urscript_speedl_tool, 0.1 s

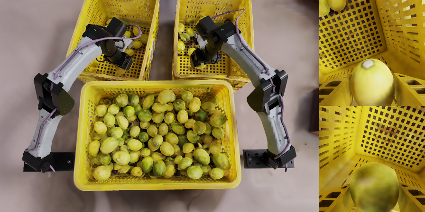R 196 836 385, -12 99 0, 95 12 27, 56. L -160 837 382, 18 98 3, 88 -15 -45, 51. Camera 1070, 1 98 22, 100 -1 0

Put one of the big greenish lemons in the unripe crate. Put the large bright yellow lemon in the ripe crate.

speedl(in_tool([0.002, -0.005, 0.000, 0.02, -0.01, -0.01]), a=5) # right
rq_move(68) # right
speedl(in_tool([0.006, -0.011, 0.022, 0.00, -0.08, -0.03]), a=5) # left
rq_move(43) # left
